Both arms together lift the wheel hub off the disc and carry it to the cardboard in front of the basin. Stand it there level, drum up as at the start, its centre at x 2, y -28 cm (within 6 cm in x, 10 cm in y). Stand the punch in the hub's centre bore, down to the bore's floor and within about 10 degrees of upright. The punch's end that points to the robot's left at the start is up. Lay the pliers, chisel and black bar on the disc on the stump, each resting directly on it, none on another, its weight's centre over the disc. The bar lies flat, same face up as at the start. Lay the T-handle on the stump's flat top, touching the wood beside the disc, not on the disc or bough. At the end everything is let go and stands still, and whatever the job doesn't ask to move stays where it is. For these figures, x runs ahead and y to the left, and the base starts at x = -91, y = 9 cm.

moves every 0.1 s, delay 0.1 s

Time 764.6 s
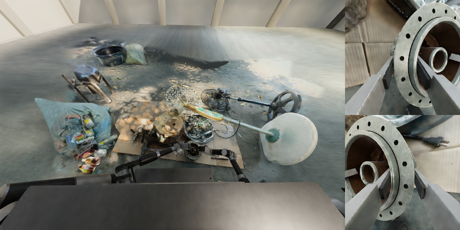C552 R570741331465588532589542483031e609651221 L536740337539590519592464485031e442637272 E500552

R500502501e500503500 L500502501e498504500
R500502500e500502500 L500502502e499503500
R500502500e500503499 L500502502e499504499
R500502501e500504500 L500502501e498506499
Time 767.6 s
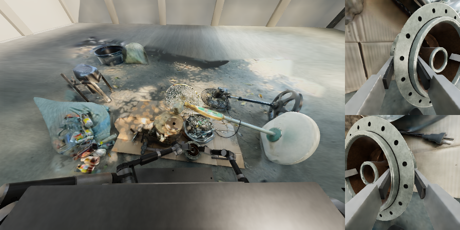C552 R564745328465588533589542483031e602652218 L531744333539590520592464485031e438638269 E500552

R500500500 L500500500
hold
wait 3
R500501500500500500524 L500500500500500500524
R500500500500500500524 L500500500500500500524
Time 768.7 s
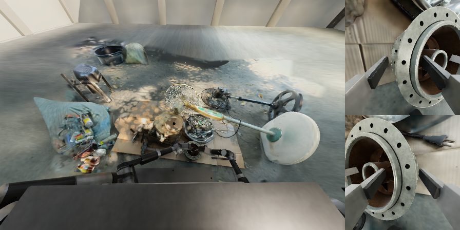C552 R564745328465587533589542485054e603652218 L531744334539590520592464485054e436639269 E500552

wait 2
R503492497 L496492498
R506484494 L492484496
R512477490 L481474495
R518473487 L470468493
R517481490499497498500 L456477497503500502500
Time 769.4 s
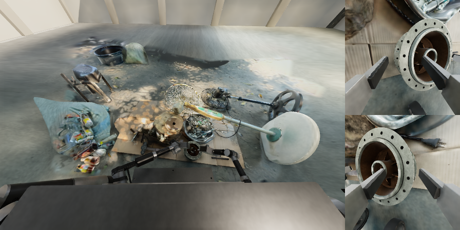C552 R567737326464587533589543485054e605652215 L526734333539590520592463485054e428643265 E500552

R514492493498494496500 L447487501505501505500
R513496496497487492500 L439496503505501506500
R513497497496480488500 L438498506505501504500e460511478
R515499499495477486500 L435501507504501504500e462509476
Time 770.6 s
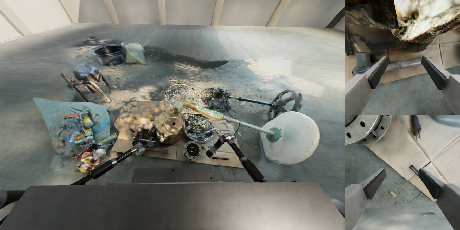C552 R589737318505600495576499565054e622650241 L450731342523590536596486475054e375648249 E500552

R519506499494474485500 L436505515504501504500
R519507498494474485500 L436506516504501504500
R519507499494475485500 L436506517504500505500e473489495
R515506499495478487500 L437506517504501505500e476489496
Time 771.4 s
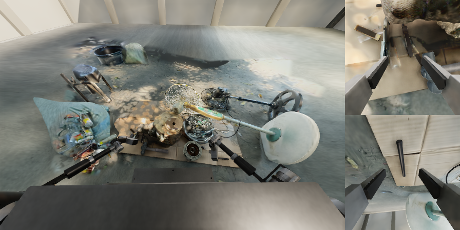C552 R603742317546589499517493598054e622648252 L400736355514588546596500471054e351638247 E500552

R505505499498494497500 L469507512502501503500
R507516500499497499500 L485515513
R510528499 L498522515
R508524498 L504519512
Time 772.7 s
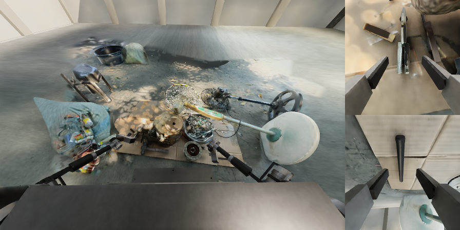C552 R608755317550587501509494599044e619649254 L389746364511587548596504471054e353637254 E500552

R503519500500499502500
R503517500
R503515499
R502513499
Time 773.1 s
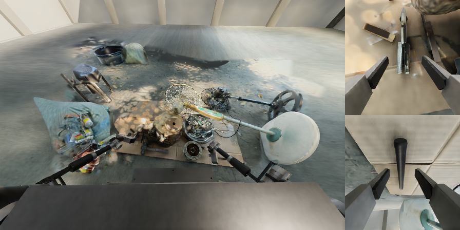C552 R610763317548588501508494599041e617649254 L389746364511587548596504471054e353637254 E500552

R502511500
R501506500
hold
hold
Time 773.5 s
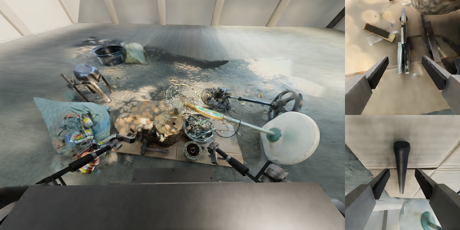C552 R610766317548588501508494599041e615649255 L389746364511587548596504471054e353637254 E500552

hold
R500501499
R500502499
hold
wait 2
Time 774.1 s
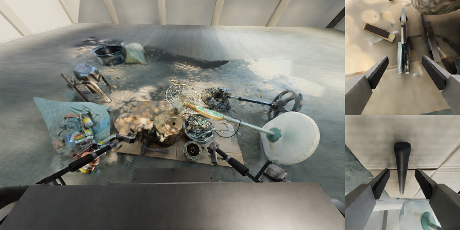C552 R610767317548588501508494599041e615649255 L389746364511587548596504471054e353637254 E500552

hold
R500500500500500500460
R500500500500500500460
R500500500500500500484
R500500500500500500485
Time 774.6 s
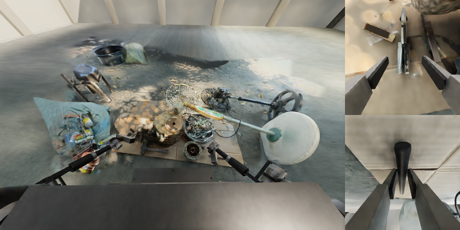C552 R610767317548588501508494600016e615649255 L389746364511587548596504471054e353637254 E500552

R500500500500500500485
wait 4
R499492500
R498483500
R496478501
R494476501
R493481502501500504490
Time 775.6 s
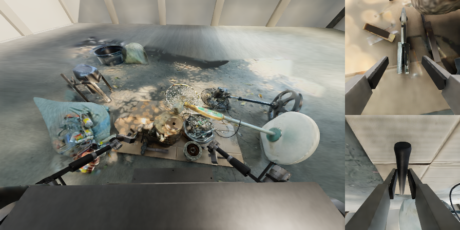C552 R608759317548588501508494600016e618649254 L389746364511587548596504471054e353637254 E500552

R493488502502501508490
R494488501501501508490
R491485502501500509490
R482473505502500514490
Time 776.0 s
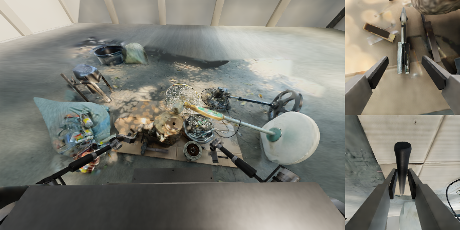C552 R604753318538593502509494599016e625648250 L389746364511587548596504471054e353637254 E500552

R474461506503501518490
R469454508503501521490
R466451509503501523490
R465450509504501526490
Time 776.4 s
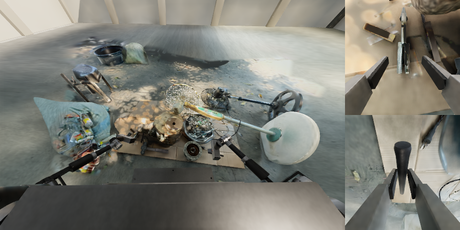C552 R591736320510599505512493599016e634646245 L389746364511587548596504471054e353637254 E500552

R464450509504501527490
R470457508503501523490
R473463507503501520490
R480473505502501516490
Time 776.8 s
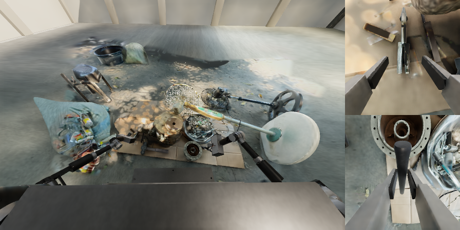C552 R576717323473596510515494599016e640643239 L389746364511587548596504471054e353637254 E500552

R485480504502501513490
R480480504503501518490
R473477505503501523490
R473481505502501523490
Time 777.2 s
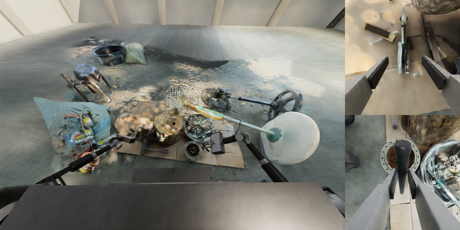C552 R565705326445583514518495598016e640643234 L390746364511587548596504471054e353637254 E500552

R473484507502501522490
R476490505502501519490
R480493504502501516490
R484495503501501514490
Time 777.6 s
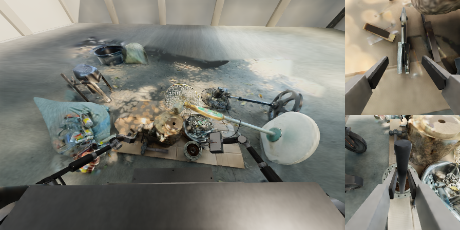C552 R556701328426566516520497598016e637645230 L390746364511587548596504471054e353637254 E500552

R486496503501501513490
R489497503502501513490
R492498502502501514490
R492501502500501509490
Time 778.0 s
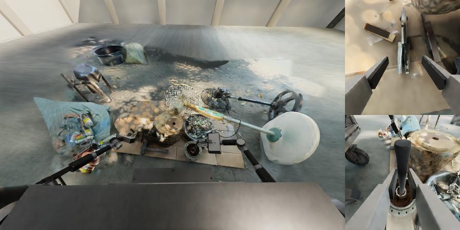C552 R551699329415549519521499598016e631648229 L390746364511587548596504471054e353637254 E500552

R490506503499500504490
R493510502
R497513502
R499508500
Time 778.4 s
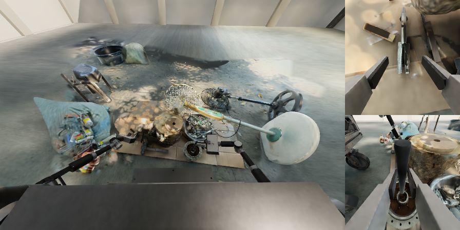C552 R548703329412544518521501598016e627649229 L390746364511587548596504471054e353637254 E500552

hold
hold
hold
R503505500
R506510501
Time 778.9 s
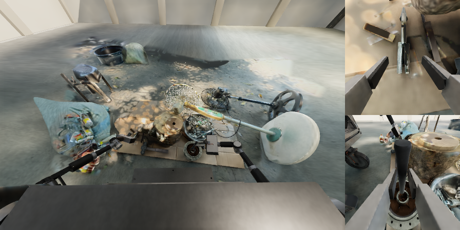C552 R548704329412544518521501598016e626649230 L390746364511587548596504471054e353637254 E500552

R506515501
R503518501
R501515501
R500511501
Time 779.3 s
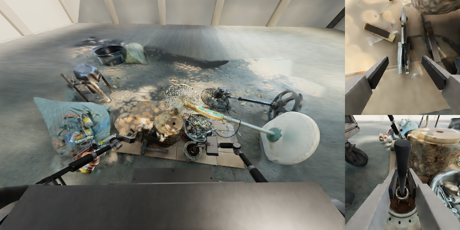C552 R550711329412544518521501598016e625650231 L390746364511587548596504471054e353637254 E500552

R500506500
hold
hold
hold
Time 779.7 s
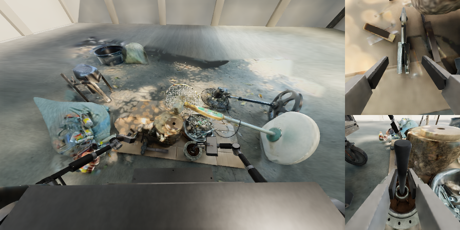C552 R550713329412544518521501598016e624650232 L390746364511587548596504471054e353637254 E500552

R500504500
R500508500
R499509501
R499509501
R500509501
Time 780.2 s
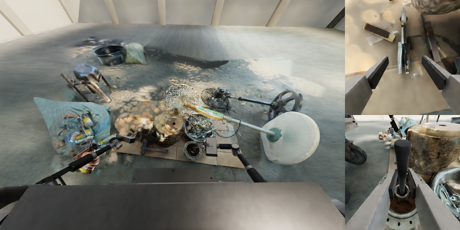C552 R550716329412544518521501598016e622650233 L390746364511587548596504471054e353637254 E500552

R500509500
R500509500
R500509500
R499509501
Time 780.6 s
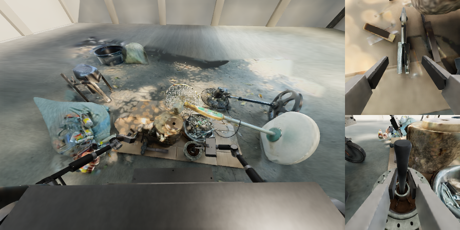C552 R550720329412544518521501598016e621650234 L390746364511587548596504471054e353637254 E500552

R499509501
R499508500
R500509500
R500509501
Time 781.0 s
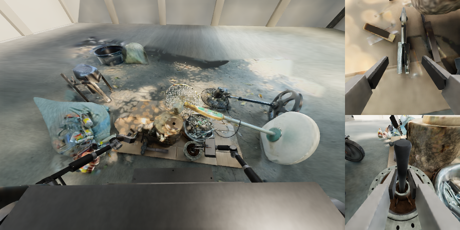C552 R550723329412544518521501598016e619651236 L390746364511587548596504471054e353637254 E500552

R500509501
R499509500
R499509500
R499509500
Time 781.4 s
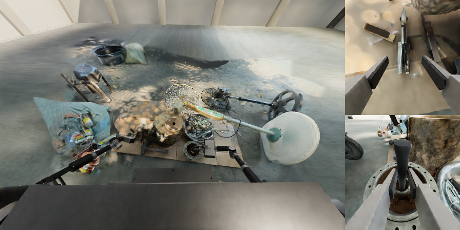C552 R550728329412544518521501598016e618651238 L390746364511587548596504471054e353637254 E500552

R500509501
R500509501
R500509501
R499505500
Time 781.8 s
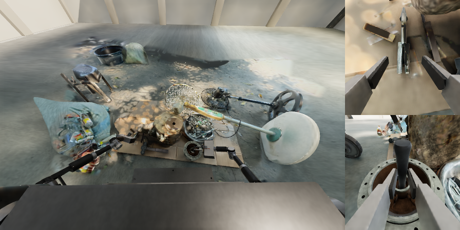C552 R550731329412544518521501598016e616651240 L390746364511587548596504471054e353637254 E500552

hold
hold
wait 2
R500500500500500500530 L501502502
R500500500500500500530 L501504503
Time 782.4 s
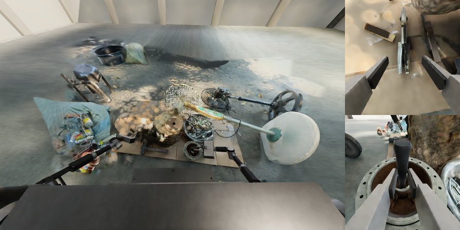C552 R550732329412544518521501598023e616651241 L390746364511587548596504471054e354637254 E500552

R500500500500500500515 L501506504
L501507506
R508496498 L501509508500501500500
R516493496 L501510509
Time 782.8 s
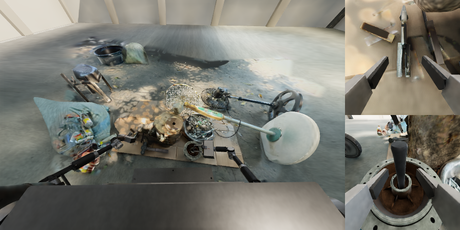C552 R549731330412543518521500598045e617651240 L390749366511587548595504470054e356637257 E500552

R527484495 L501510508500501500500
R534477492 L502509507
R530477494500502498500 L501507506
R522480496500503497500 L502506505
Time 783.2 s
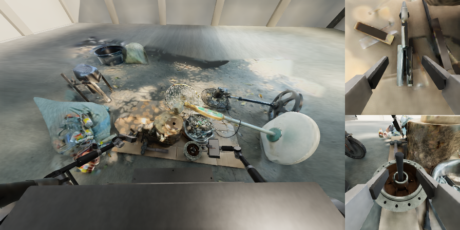C552 R560723328412543519521500598045e623650235 L390753369512587548595504469054e359637261 E500552

R515483496498506495500 L501505504
R512485497496510492500 L501505504
R514478495497510492500 L501505504
R517471495497509493500 L502506504
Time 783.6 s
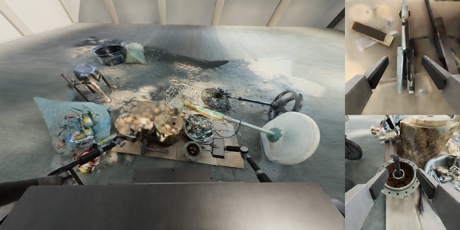C552 R566714327419551527532501595045e631647223 L391755370512587548595504469054e361638264 E500552

R523462495496511490500 L501506504
R527453494495514488500 L501505503
R525457494496512489500 L501505503
R521464495497510491500 L501506503
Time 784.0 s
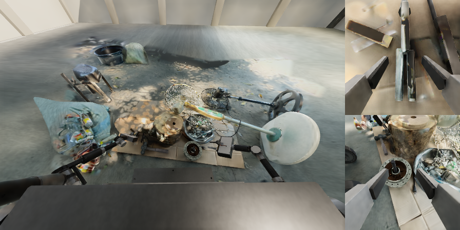C552 R577695326435566538551501586045e642640211 L391757372512587548595504469054e364638267 E500552

R514476496498507494500 L501504503
R509484498499504496500 L501503502
R505493499499502498500 L500502501
R502498500 L501500501
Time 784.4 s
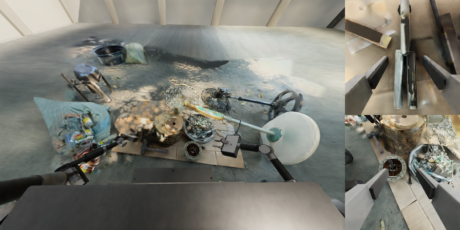C552 R581688325442571541558500582045e647637208 L391759373512587548595504469054e366638268 E500552

L500500501
L500500500
hold
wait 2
L500500500500501500460
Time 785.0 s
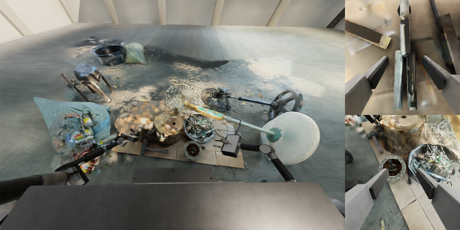C552 R581688325442571541557500582045e648636208 L391759373512587548595504469054e366638269 E500552

L500500500501501500460
L500500500500500500470
L500501500500500500469
L500500500500500500469
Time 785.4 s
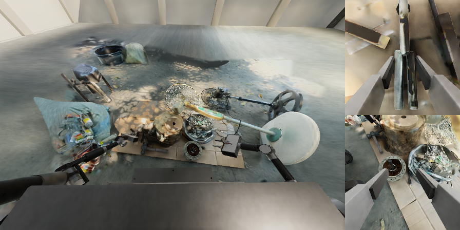C552 R581688325442571541557500582045e648636208 L392759373512587548595504468031e366638269 E500552

hold
hold
hold
hold
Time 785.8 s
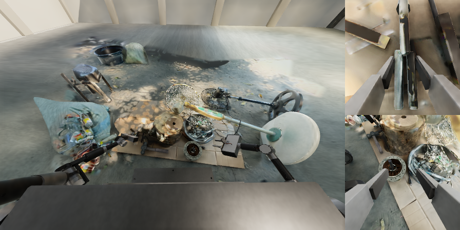C552 R581688325442571541557500582045e648636208 L392759373512587548595504468031e365638267 E500552

L499495497
L498489493
L493487485
L490488479501501500490
L485486471
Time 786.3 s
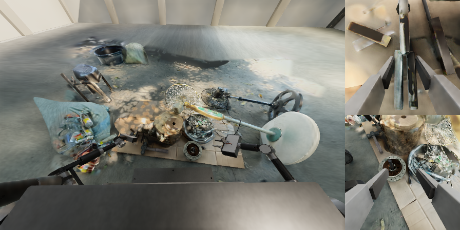C552 R581688325442571541557500582045e648636208 L391754369513587548595504468031e359637262 E500552

L482483464500501500490
L482480462499502500490
L484478463
L494472468
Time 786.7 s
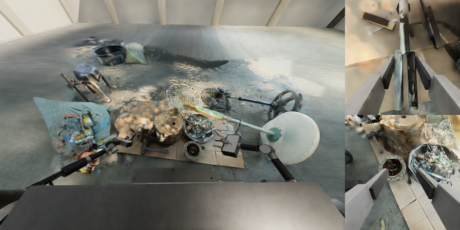C552 R581688325442571541557500582045e648636208 L384745353514587548594503466031e345634246 E500552

L502467471500501500490
L518459481
L529454489
L540453496
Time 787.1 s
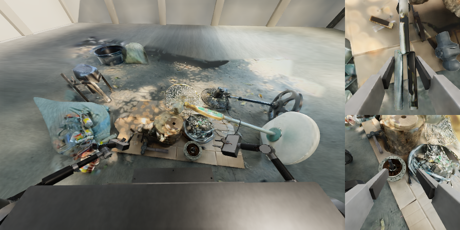C552 R581688325442571541557500582045e648636208 L388731344514587547594503465031e339630237 E500552

L544454502
L549459508
L553462511501501499490e527518516
L556467515501502499490
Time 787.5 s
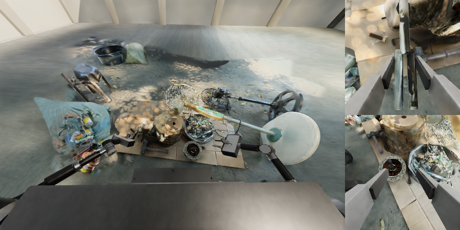C552 R581688325442571541557500582045e648636208 L406713345514587547594504465031e343634240 E500552

L558471518500503499490
L559474521
L560476522501502499490
L561479522
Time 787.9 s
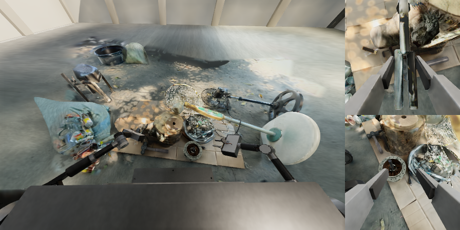C552 R581688325442571541557500582045e648636208 L429702352515587546593504462031e358640252 E500552

L560482523501502500490
L561485524500503500490
L562488524
L562491525501503499490e557501526
